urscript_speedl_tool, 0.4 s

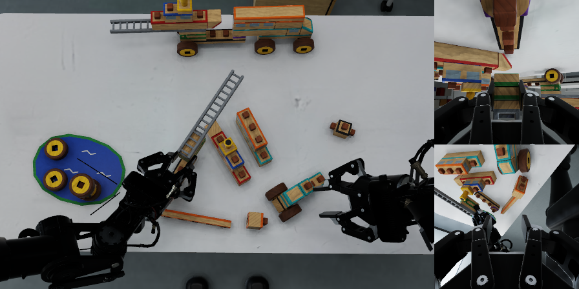R 192 789 105, -62 78 8, 22 27 -94, 46. L -70 925 220, 45 51 73, -85 -1 53, 32. Camera 1005, 0 97 26, 100 0 0

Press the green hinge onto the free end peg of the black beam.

speedl(in_tool([0.000, 0.000, 0.000, 0.00, 0.00, 0.00]), a=5) # right
rq_move(119) # right
speedl(in_tool([0.022, 0.006, 0.014, -0.05, -0.02, -0.03]), a=5) # left
rq_move(255) # left
